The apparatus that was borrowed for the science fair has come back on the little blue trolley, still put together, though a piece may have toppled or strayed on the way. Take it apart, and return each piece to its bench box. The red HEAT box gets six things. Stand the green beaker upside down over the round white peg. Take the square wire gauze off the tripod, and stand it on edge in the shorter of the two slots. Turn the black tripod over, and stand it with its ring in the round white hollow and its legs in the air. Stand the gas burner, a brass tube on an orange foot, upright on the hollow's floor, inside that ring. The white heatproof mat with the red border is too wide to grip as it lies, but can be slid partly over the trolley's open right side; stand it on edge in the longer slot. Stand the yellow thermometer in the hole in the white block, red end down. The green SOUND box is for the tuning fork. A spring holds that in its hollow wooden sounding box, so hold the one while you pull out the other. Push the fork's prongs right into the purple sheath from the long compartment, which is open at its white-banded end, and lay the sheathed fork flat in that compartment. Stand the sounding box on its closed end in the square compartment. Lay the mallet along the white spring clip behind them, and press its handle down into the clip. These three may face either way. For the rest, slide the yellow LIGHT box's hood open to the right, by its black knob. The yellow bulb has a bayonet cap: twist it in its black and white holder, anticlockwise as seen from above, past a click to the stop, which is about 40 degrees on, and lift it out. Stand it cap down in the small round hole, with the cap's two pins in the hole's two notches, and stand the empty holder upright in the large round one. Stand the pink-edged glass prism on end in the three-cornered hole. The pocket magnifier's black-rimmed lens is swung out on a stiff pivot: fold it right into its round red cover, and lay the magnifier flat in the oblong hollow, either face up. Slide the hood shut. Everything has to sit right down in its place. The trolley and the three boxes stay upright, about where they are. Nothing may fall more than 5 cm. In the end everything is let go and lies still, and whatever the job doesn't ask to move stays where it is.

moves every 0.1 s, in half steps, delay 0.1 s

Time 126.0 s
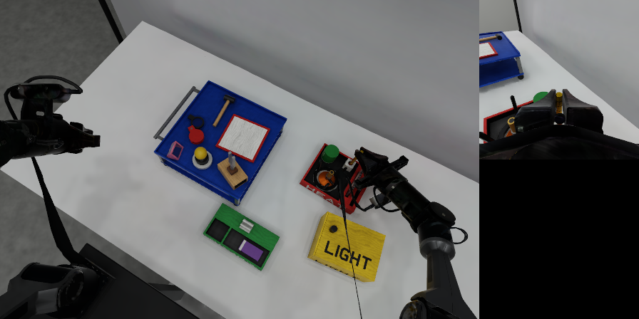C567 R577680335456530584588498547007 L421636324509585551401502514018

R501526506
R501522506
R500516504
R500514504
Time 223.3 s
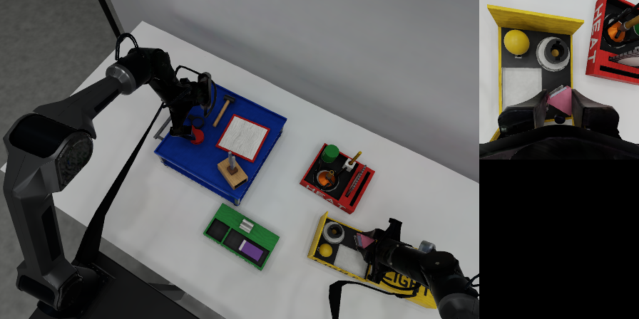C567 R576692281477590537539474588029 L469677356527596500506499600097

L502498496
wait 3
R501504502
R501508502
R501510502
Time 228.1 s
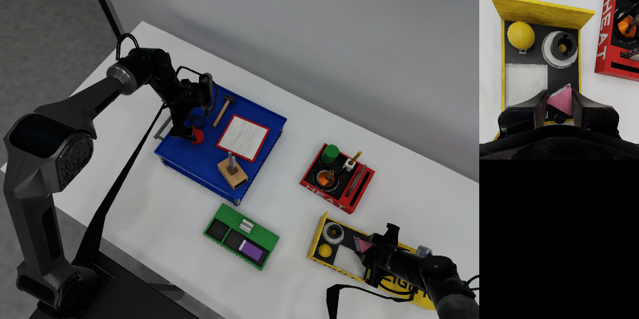C567 R575697279475590535540477589029 L469676355527596499506499600097

R499502503489498504490
R500502504489498504490
R500504504489498504490
R501504506489498504490
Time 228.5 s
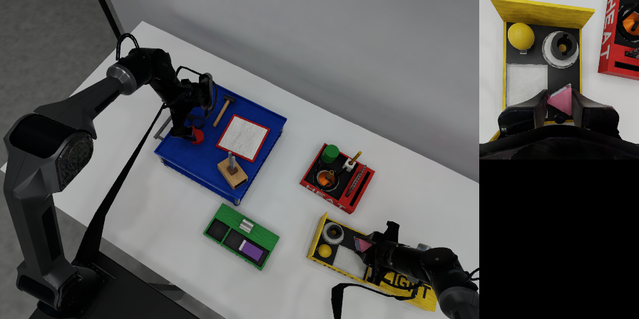C567 R576697279472591529541484590029 L469676355527596499506499600097

R501504506489498504490
R500504504489498504490
R500504504490498503490
R501506506490498503490
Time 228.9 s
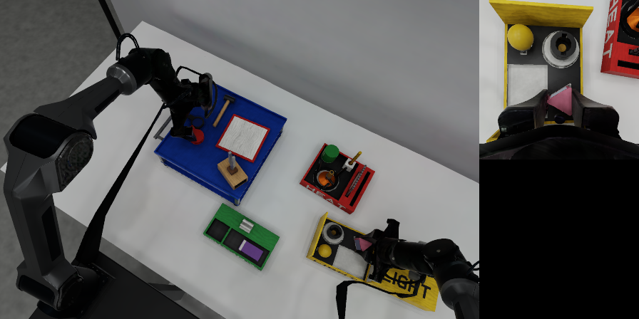C567 R576697279468592523541492591029 L469676355527596499506499600097

R500506504489498504490
R500506504489498504490
R500506504489498504490
R502508508494498501490
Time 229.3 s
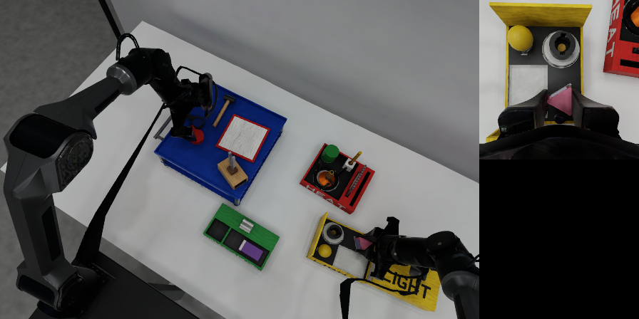C567 R576697280465592517541498591029 L469676355527596499506499600097

R502508511
R502506511
R502506511
R501504509
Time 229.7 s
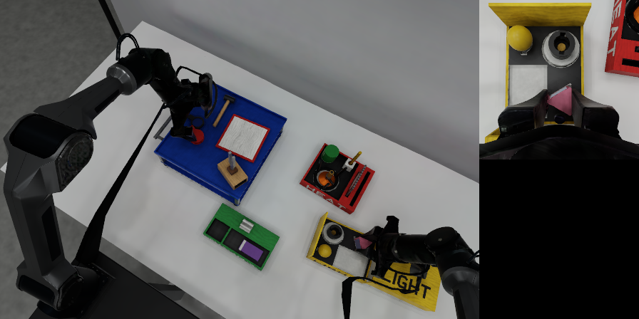C567 R576698280464592515541501591029 L469676355527596499506499600097

R501504509
R501504509
R501504509
R502504508
R502502508
R502502508
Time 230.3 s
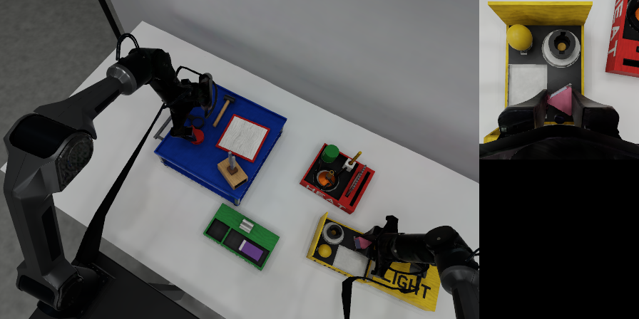C567 R576698280464592514541502591029 L469676355527596499506499600097

R502502508
R501502506
R501502506502500499514 L502520496500490500500
R501502506502500499508 L507542492500480500500
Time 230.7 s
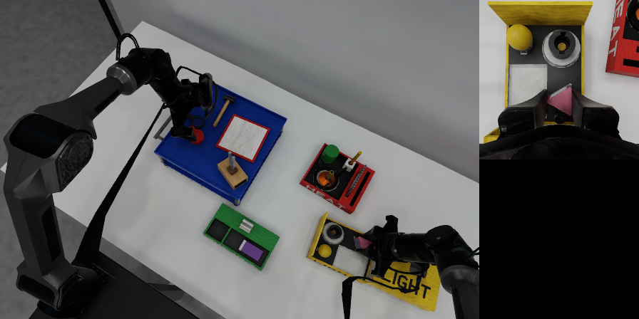C567 R576698280464592514540502592030 L469677355527596498506500600097

R513482502502502499505 L510550494500482500500
R529458502505504497500 L512542505502488499500
R534448499505504497500 L512534509
R531452498505504497500 L508528507
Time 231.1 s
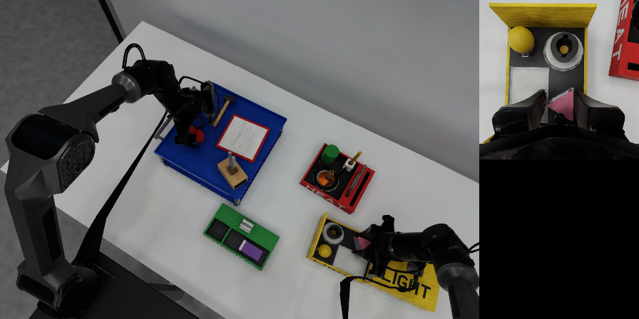C567 R575698280463592512539503592037 L470682353526596500500500600097

R531452498504504495500 L505520504500498500500
R529454497504504495500 L504512502
R529454497504504495500 L502508503500500500500
R528456500504504495500 L502508503
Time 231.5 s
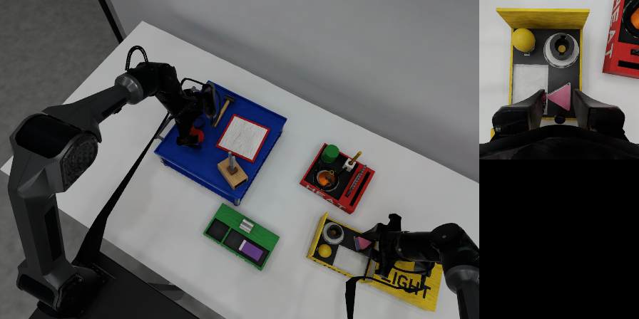C567 R577694280463592513539502592037 L471684353527596500499500600097

R527458498502504496500 L502506503
R520470498 L502506503500502500484
R515480498502502499500 L502508503500502500484
R511486498502500499500 L503506505500500500492
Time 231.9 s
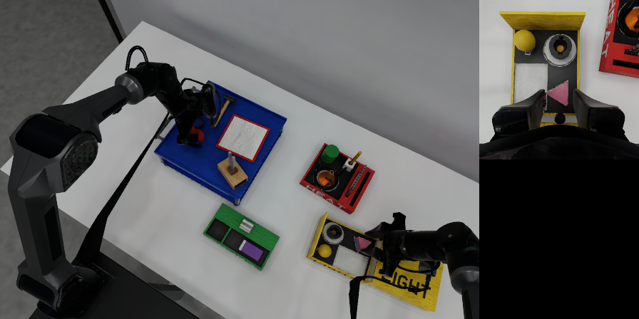C567 R578692280464592513539502592037 L471684353527596500500500600086

R511484498 L503506505500500500490
R511486498 L502506503500500500490
R513486499 L501506502500500500494
R513486499 L498506501
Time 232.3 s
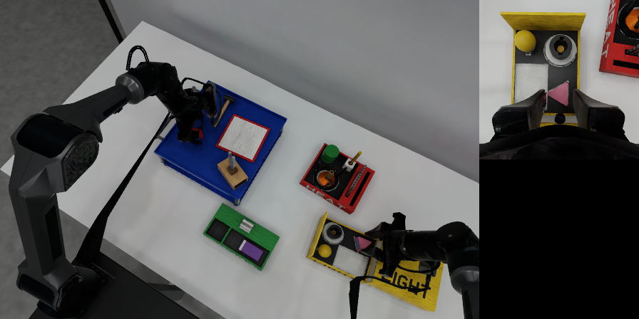C567 R577692280464592513539502592037 L471684354527596500500500600073

R513486499 L498506501
R512486497 L497506499
R511488498 L497504499
R511488498 L497504499
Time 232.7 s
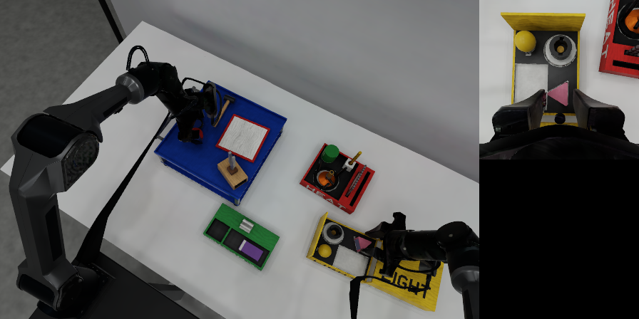C567 R578691280463592513539502592037 L471684354527596500500500600073

R509490499 L497504499
R505492501 L497504499
R503496501 L497504499
L499504498
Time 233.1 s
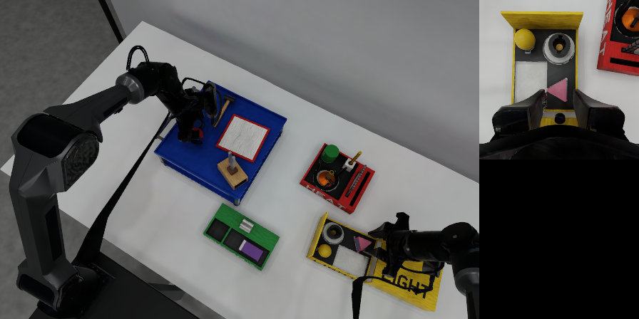C567 R579690280464592514540502592037 L471684354527596500500500600073

hold
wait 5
L498502501500500500527
L498502501500500500526
L498496501500500500514
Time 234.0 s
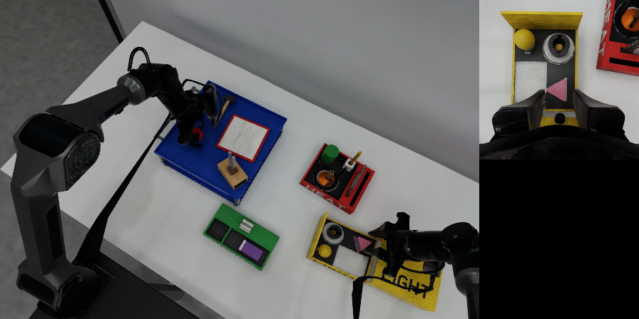C567 R579690280464592514540501592037 L471685353527596499500501600091

L499492503
L499492503
L499492503
L499492503
L490486515503492498500
L483482526505486497500
L482482529505484497500
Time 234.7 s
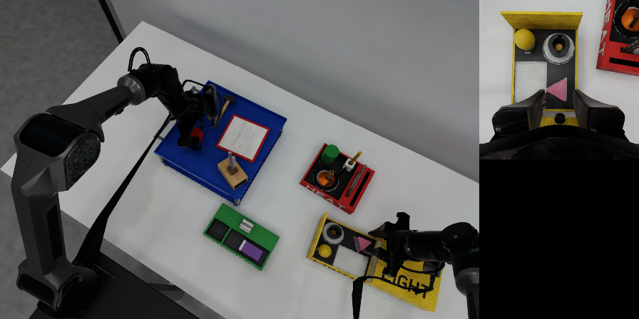C567 R579690280464592514540501592037 L471685354527596499500501600099

L478484522503484498500
L482484513504486500500
L483486507504488500500
L488486503504492500500
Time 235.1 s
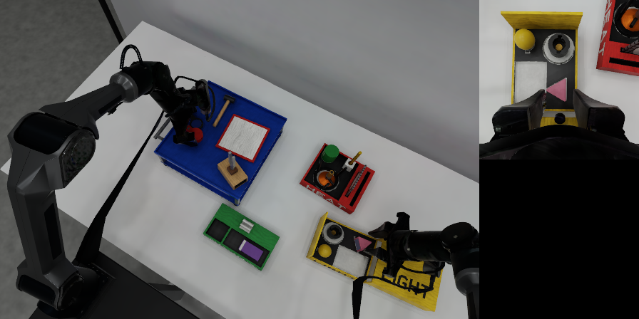C567 R579690280464592514540501592037 L467685356526596502491501600099

L497488502
L506492499502500499500
L510494497502502499500
L510492497
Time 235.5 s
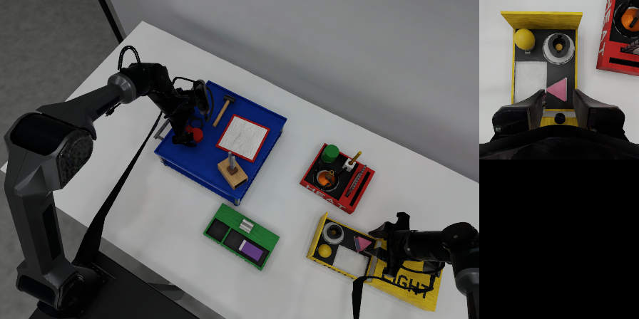C567 R579690280464592514540501592037 L466685356526596502489500599099

L510492497502502499488
L510492497502502499488
L510492497502502499494
L508492498
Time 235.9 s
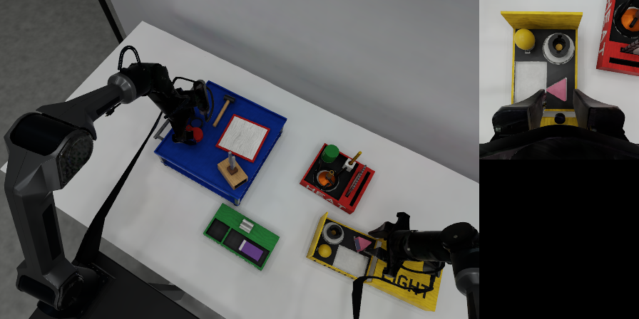C567 R579690280464592514540501592037 L466685356526596502489500599088

L506494499
L504494500
L503494501502500499486
L503494501502500499486
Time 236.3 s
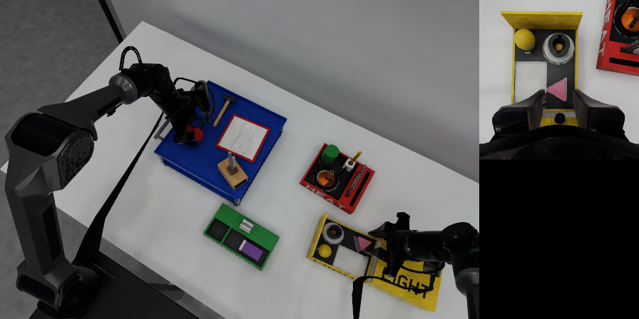C567 R579690280464592514540501592037 L467685355526596502490500600084

L501496502500500500492
L500496504
L500496504
L500496504
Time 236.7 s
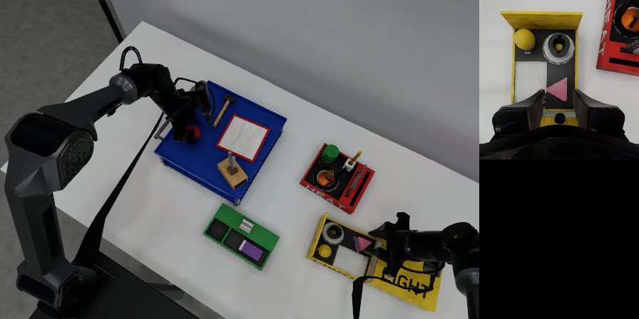C567 R579690280464592514540501592037 L467685355526596502490500600074

L500496504502500499460
L499498503500500500460
L499498503500500500460
L498498501500500500460
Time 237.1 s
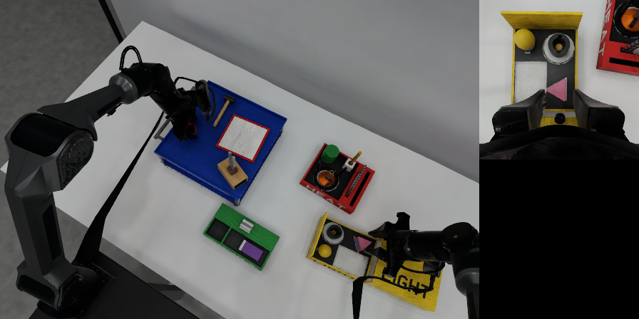C567 R579690280464592514540501592037 L467685356526596503490500600051

L500502500500500500460
L499502498500500500460
hold
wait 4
R480482502508506509532 L504470495499498498490
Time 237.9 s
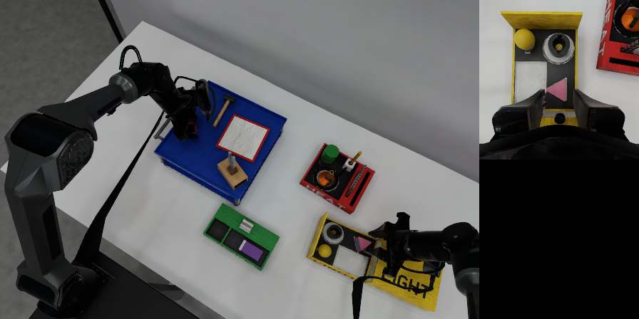C567 R579690280464592514540501592037 L467685356527596503490500600051

R462466506516514519532 L510440494500498496490
R444450512523520528518 L526410480500494488490
R438440520528524532500 L539394468502492483490
R436434526530524531500 L555388456501490474490
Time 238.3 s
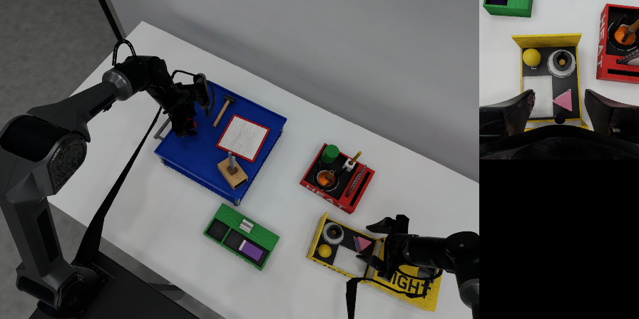C567 R573685279456587523546500589067 L468676355529596504488499599051

R437432527532526530500 L564392447499490470490
R435428528532526530500 L569400439495490468490
R434428529530528529500 L570404434493490467490
R431424529530528529500 L573408427489490465490
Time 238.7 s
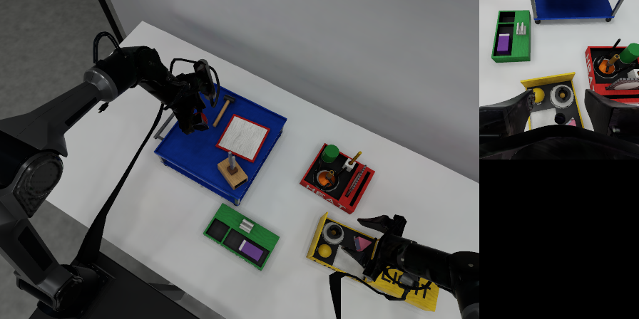C567 R563673282447573543559495580067 L478658347543590508482500598051

R428424528530528529500 L577410421484490465490
R440436524527524523500 L572424425482492469490
R453450518520520518500 L566438431480494470490
R462460515515518514500 L560448435479496473490
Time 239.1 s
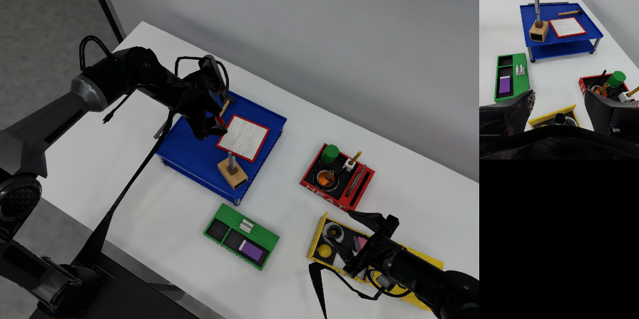C567 R552662285445558561571494570067 L489644336558581505478510597051

R478476510509512508500 L561454437476496475490
R488488507506506503500 L565456437474496476490
R497496506 L559462442474496478490
R499500505 L563470440472496479490
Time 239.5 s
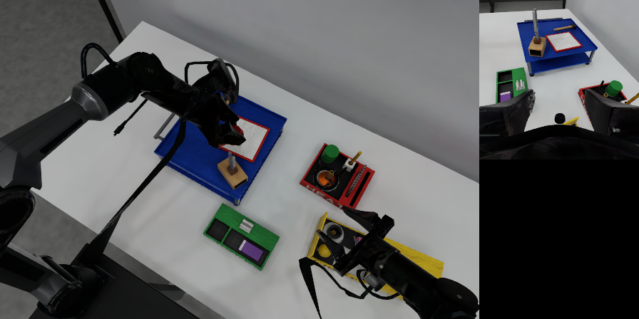C567 R548658286446552566575494566067 L499638327569573498478524594051

R500500504 L567474440467498480490
R500500504 L557480451472498484490
L561490453468498484490
L569502455462498487490
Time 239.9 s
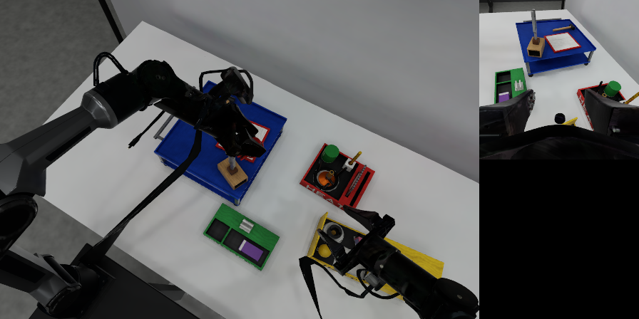C567 R548658286447552567575493565067 L508634318576564489479540589051

L558506464469498490490
L562512467465498492490
L569516467463498492490
L558514473471498494490
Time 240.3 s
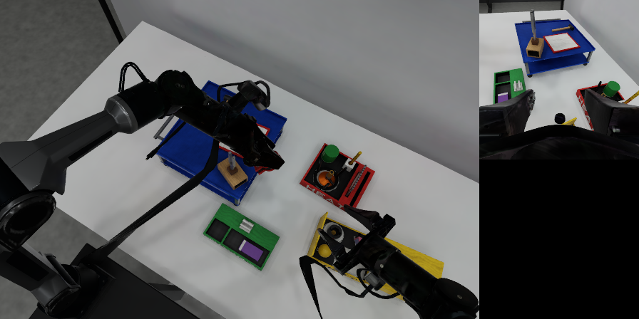C567 R549658286447551567576493565067 L517636312579558479480556580051

L560524472469498495490
L565530472466496497490
L558526476470496497490
L558536476469496499490
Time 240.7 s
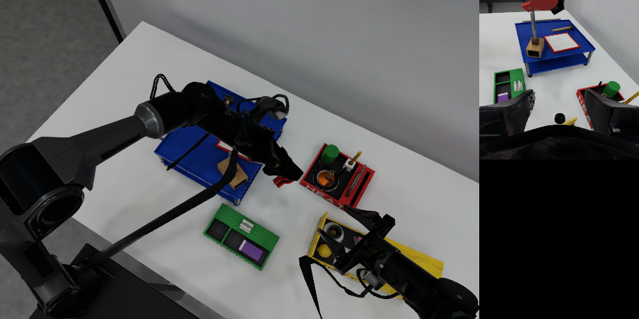C567 R548658286447551567576493565067 L526641307580552469480570569051

L560542476468496500490
L558542480470496501490
L554548478471496503490
L550546478473496502490
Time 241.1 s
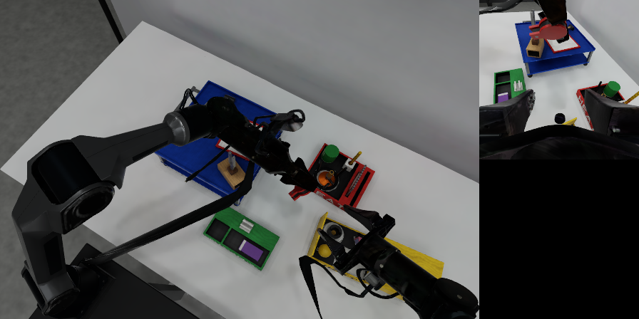C567 R548658286447551567576493565067 L534648303580548463478580555051

L543544479476498502490
L538536482480498502490
L530524487485498502490
L524518490488498500490
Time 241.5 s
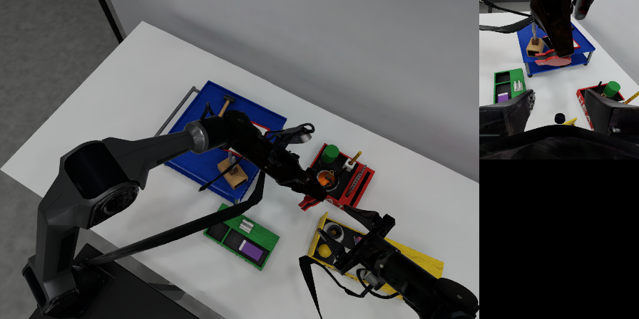C567 R548658286447551567576493565067 L540656299579545458475586545051

L523516491490498499490
L520516491491498501490
L518514492491498501490
L517512493493498500490
